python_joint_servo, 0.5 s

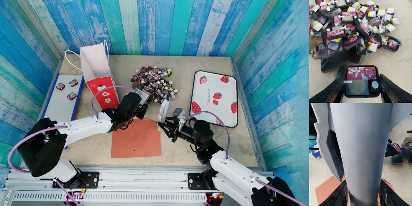R joints 29 58 12 35 -30 11, 228 -81 159, 50 85 -18, 80 -53 -29, 32. L joints -44 97 54 3 -11 -5, 350 10 99, 67 -39 -63, -53 -84 -4, 41. Camera -45 -38 839, 47 -1 -88, 1 -100 2
right.servo_j([0.511, 1.011, 0.202, 0.607, -0.524, 0.192])
right.gripper.move(0.032)
left.servo_j([-0.775, 1.688, 0.950, 0.044, -0.190, -0.095])
left.gripper.move(0.041)

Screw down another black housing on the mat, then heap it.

right.servo_j([0.482, 0.895, 0.211, 0.572, -0.586, 0.166])
right.gripper.move(0.000)
left.servo_j([-0.725, 1.944, 1.392, -0.065, -0.294, -0.168])
left.gripper.move(0.038)
